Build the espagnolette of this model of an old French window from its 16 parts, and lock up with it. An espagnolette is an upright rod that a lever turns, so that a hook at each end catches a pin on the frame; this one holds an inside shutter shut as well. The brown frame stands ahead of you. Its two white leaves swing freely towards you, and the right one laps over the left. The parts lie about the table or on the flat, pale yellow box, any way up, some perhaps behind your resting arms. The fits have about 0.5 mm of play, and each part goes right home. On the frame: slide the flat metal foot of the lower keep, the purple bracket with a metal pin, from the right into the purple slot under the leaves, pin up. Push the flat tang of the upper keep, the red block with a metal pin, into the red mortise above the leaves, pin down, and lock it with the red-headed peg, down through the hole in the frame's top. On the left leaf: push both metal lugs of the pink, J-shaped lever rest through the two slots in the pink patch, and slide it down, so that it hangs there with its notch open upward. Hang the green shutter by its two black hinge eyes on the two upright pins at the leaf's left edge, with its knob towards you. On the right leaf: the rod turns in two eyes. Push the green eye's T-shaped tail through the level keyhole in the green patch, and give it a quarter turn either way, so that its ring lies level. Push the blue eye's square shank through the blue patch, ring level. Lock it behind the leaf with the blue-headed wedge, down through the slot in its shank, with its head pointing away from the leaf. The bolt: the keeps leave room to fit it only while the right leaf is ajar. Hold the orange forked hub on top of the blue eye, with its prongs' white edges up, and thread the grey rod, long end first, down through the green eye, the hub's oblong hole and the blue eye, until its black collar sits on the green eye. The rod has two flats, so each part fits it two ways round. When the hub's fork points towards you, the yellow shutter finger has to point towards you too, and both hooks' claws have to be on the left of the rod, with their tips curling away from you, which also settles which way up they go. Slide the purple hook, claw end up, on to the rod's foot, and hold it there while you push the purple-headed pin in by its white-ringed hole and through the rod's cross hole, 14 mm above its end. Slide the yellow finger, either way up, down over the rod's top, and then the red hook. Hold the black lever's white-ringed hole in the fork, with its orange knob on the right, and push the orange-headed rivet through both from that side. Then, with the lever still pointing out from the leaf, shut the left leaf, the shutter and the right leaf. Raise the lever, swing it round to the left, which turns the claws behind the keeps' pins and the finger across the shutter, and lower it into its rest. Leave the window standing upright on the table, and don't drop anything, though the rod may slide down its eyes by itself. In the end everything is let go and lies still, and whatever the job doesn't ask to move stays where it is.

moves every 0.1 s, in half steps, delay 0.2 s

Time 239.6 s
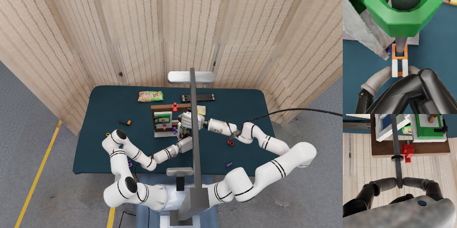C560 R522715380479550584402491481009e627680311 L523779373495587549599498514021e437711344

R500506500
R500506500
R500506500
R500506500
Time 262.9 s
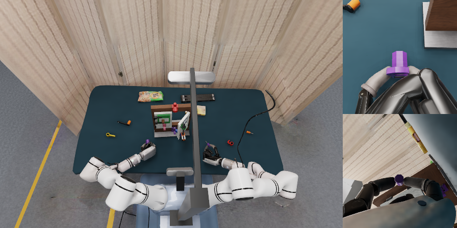C560 R564797370480488597438578497013e628721291 L464808376485570570599506515021e412729315

hold
hold
hold
L500506503
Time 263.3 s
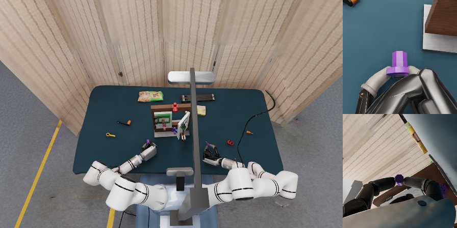C560 R564797370480488597438578497013e628721291 L465808377487571570598500519021e414734313

L501512501497502500490
L500514500
L503512500
L504512499497504500490
L504514499
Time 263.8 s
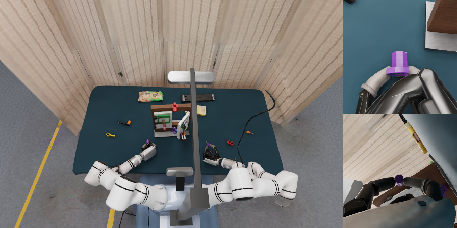C560 R564797370480488597438578497013e628721291 L464810377487571569598500519021e415735313

L503508500
L506508497
L504510499
L504510499
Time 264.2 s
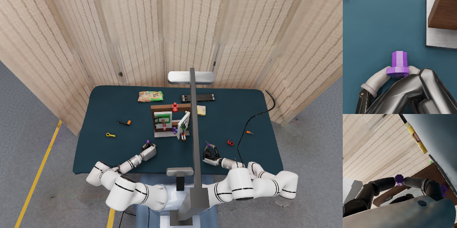C560 R564797370480488597438578497013e628721291 L464812377488572568598500518021e417737313

L503508497
L502506496
L500506497
L501506499
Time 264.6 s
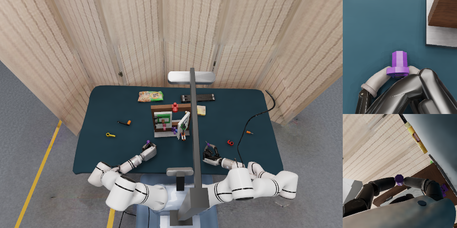C560 R564797370480488597438578497013e628721291 L465814377488572568598500518021e418738312

L503508497
L500500500
L500500500500500500490
hold
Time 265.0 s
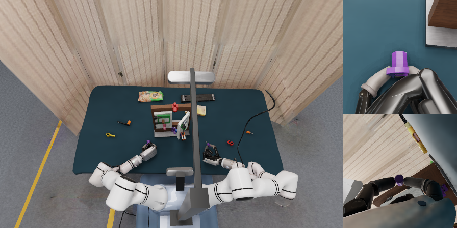C560 R564797370480488597438578497013e628721291 L465814378488572568598499518021e419739312

hold
hold
hold
L501500499500500500516
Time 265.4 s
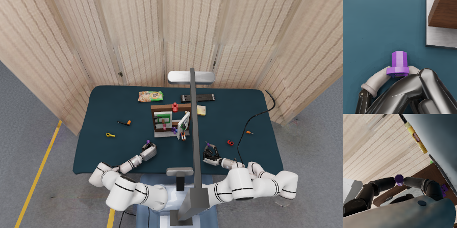C560 R564797370480488597438578497013e628721291 L465814378488572569598499518021e418739312

L501498499500500500516
L500496500500500500512
L499496501
L498494504484498501500
L497492506470498500500
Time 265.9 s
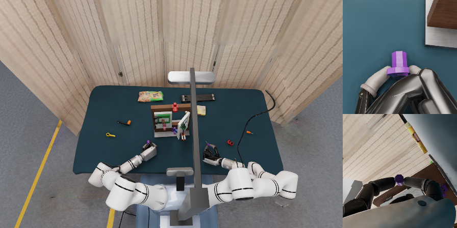C560 R564797370480488597438578497013e628721291 L465813377488572569598499518026e418737313

L492488512466498501500
L492492512466496501500
L497494511466496501500
L497496511466498501500
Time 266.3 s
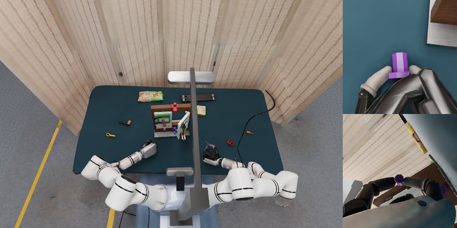C560 R564797370480488597438578497013e628721291 L465812378488585552598502520026e413727319

L497498511467498503500
L497500511467498503500
L498502510467498500500
L495502513469500501500
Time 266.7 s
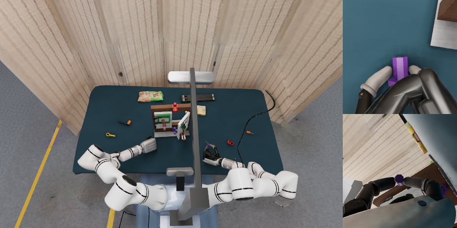C560 R564797370480488597438578497013e628721291 L465812379488595527597506522026e413715327

L497502508483502505500
L498498507
hold
hold
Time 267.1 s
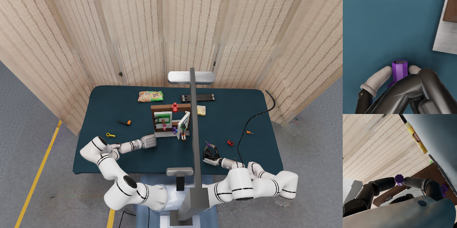C560 R564797370480488597438578497013e628721291 L464812381488599511597510521026e417709333

hold
L497504503500500500496
L497508506
L501506504500500500474
L503502500500500500475
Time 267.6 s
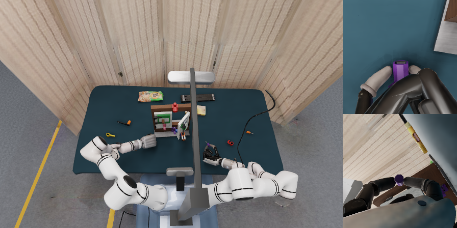C560 R564797370480488597438578497013e628721291 L464813381487599510597510521026e417709334

L501500499500500500482
L501500499500500500482
L500500500500500500482
hold
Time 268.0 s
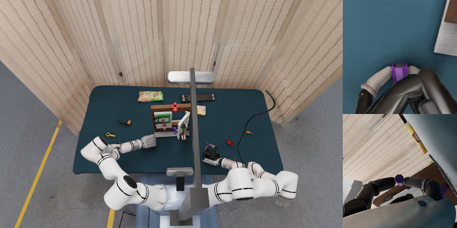C560 R564797370480488597438578497013e628721291 L464813381487599511597510521022e418709334

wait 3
R491498508505488490491 L504474499496496496490
R481496517509476481491 L511450498493492490490
R478496523513472475491 L524460500491484481490
R478496520511472474491 L529486496486480475490
R478496520511470474491 L532498490483478472490
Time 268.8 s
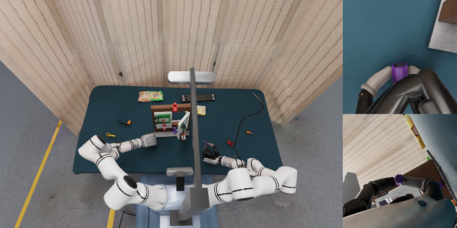C560 R562796372468486594445584494013e628719297 L466808381492599506597506525022e416706333

R478494520511470476491 L533498492484478474490
R479496519513472475491 L533498492484478474490
R479496519511472474491 L534498490483478472490
R478494520511470474491 L533498492483478472490
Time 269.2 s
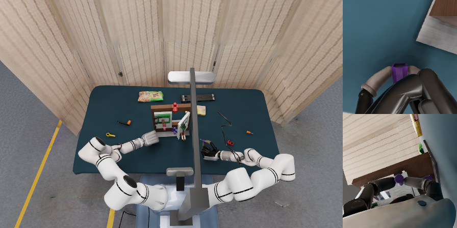C560 R557795376447486584463592492013e627712309 L472807379510599495591493540022e415708332

R476492522513470475491 L533498492483478472490
R478494520513472475491 L533498492483478472490
R479494519511472474491 L533498492483480472490
R479492519513472472491 L533498492483480472490
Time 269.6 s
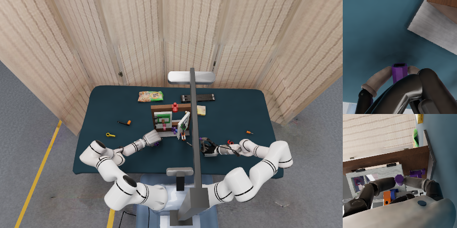C560 R553794380429491570481598494013e623704321 L478806378531594486581482555022e415714330

R476490519514472474491 L533498494484478474490
R485494511508484485491 L533498494483478472490
R496498504503494494491 L533498492481478474490
L530500494481480474490
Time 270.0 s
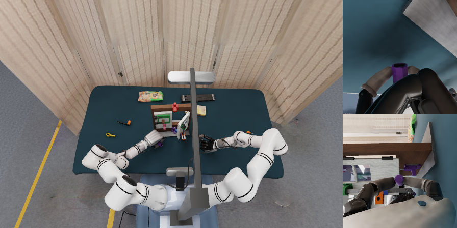C560 R549793383417499556499600500013e616696331 L485806376550584481568475569022e415719327

L533500494481480474490
L530502497483478475490
L533500494482478471490
L533500494480480472490e517530492
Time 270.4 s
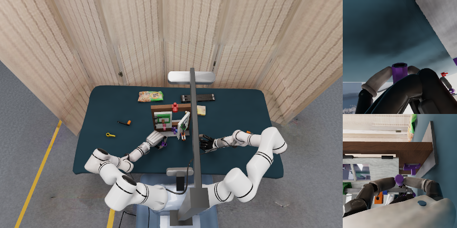C560 R548793384416500555501600501013e615695332 L491806375568571479552474581022e416725324

L531500499481480474490e519528494
L534500502483480475490
L534502502483480475490
L532502503480480475490
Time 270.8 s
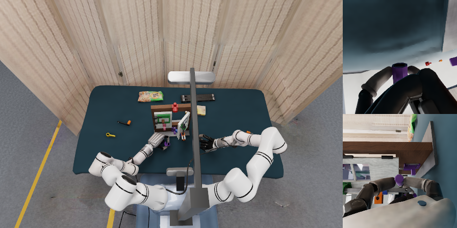C560 R548793384416500555501600501013e615695332 L498806375583553482535477591022e419731322

L532502503480480475490
L532500506480480475490
L529500506481482476490
L518500505488488484490
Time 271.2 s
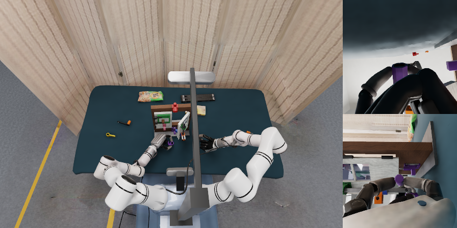C560 R549793384416500555501600501013e615695332 L504806376593535488518486597022e423737320

L515500505491492487490
L514500506491490487490
L514498506491490490490
L513498505492492491490
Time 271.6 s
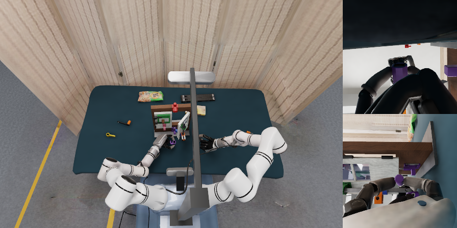C560 R549793384416500555501600501013e615695332 L509806377597522495507494600022e426740318

L511498506492494491490
L513498505492494491490
L511496506495494491490
L511496503496496493490
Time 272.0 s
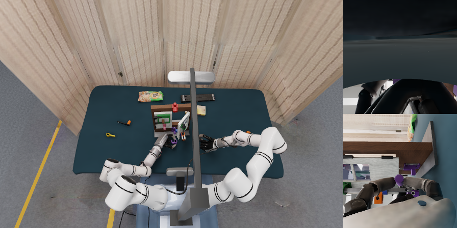C560 R549793384416500555501600501013e615695332 L510806378599516498502498600022e427742318

L506500503e508498509
Le504496510
hold
hold
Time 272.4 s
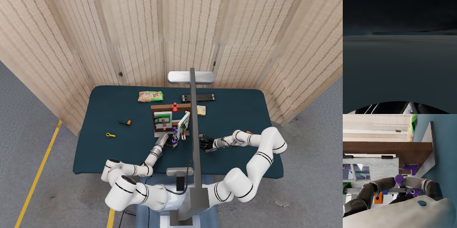C560 R549793384416500555501600501013e615695332 L512805379599512500500501600022e428742318

hold
L503502500
L508506500503502500490
L513508499504502502490
L514508498504504502490
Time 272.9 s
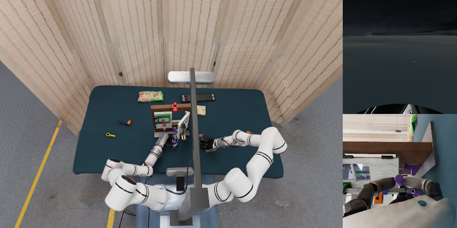C560 R549793384416500555501600501013e615695332 L512806379599513500500500600022e429742319

L514506498504504502490
L511506498
L514502498
L514502501
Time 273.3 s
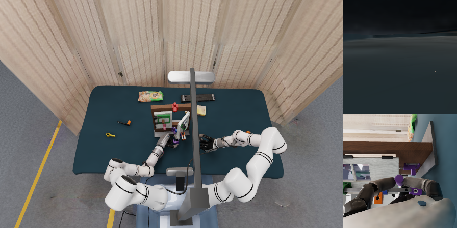C560 R549793384416500555501600501013e615695332 L514808379599514499502498600022e432744319

L514502501500500503490
L514502501e513496515
L514502501e513496515
L516502499
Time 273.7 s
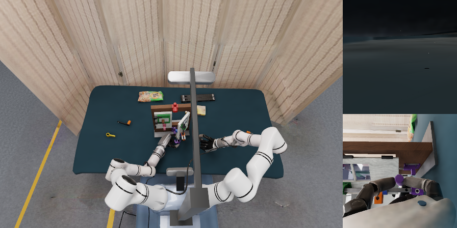C560 R549793384416500555501600501013e615695332 L516808380599516499501497600022e434744319

L500500500
L500500500
hold
hold
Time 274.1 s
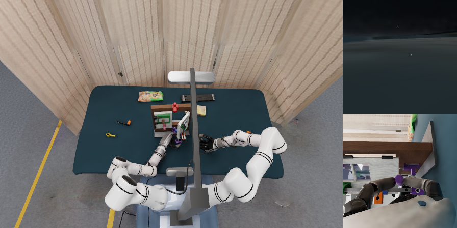C560 R549793384416500555501600501013e615695332 L517808380599516499502497600022e435744321

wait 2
L506500497497500506490
L509500498494500511490
L513498499494500505490
L513496502
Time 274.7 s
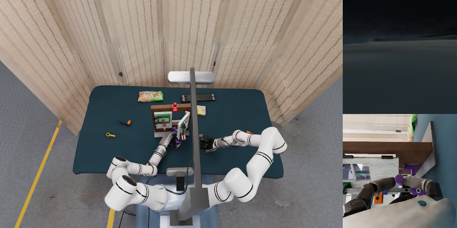C560 R549793384416500555501600501013e615695332 L518808380598519498502499600022e435743321

L514498501
L508500500
L507500499
L508500500
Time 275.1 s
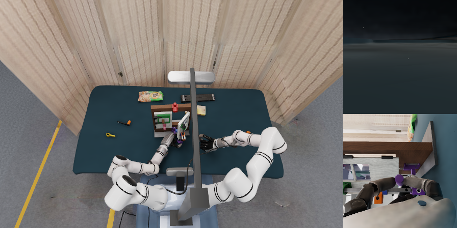C560 R549793384416500555501600501013e615695332 L520808380598520498502500600022e436743322

L511498501e515498511
L507498502501498499490e514496512
hold
hold
